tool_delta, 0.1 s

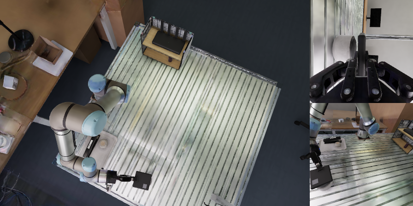R -115 1338 -133, 99 13 -9, 13 -99 -1, 17. Camera 1419, 0 97 25, 100 0 0

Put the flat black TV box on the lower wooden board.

R517530513505505499483
